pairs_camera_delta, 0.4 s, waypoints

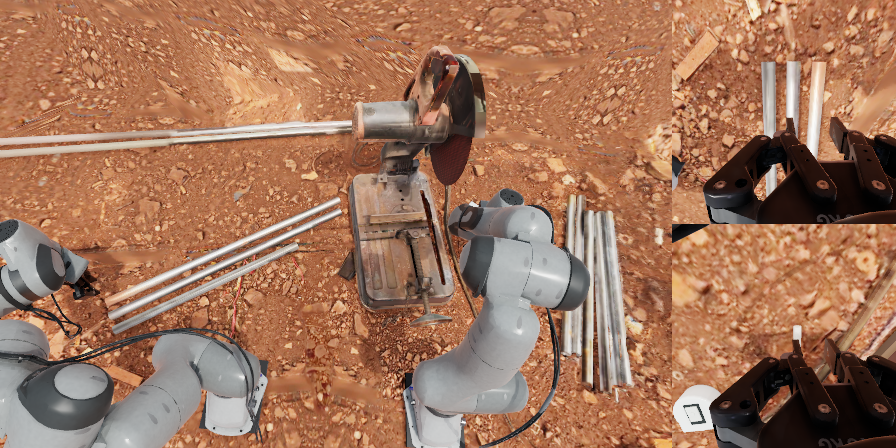R 491 90 1325, -1 49 87, -79 53 -31, 29. L -707 182 1062, -2 49 87, -47 -77 42, 41. Camera 1249, 2 -48 -87

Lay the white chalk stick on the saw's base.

R: position x=+2 y=+2 z=+34 rotation rx=+0.6 ry=-0.9 rz=-1.8 grip=+1 | L: position x=+0 y=+0 z=+0 grip=-1
